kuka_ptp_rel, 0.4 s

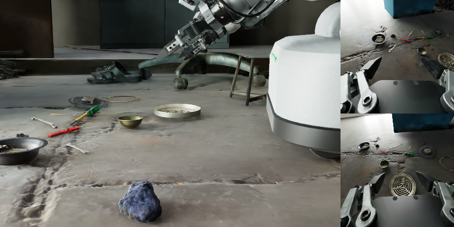R joints -109 65 28 114 15 -11 -9, 301 -202 185, 74 30 -60, 35 -94 -4, 85. L joints 116 -76 -29 -124 -11 15 1, 291 194 224, 80 -15 -59, -15 -99 5, 101. Camera 123 1202 303, 15 -97 -20, -99 -15 0

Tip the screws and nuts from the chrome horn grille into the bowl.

R: PTP_REL {A1 9.61, A2 -7.67, A3 -1.98, A4 -11.64, A5 0.27, A6 4.32, A7 -11.35}
R: GRIP(61.9)
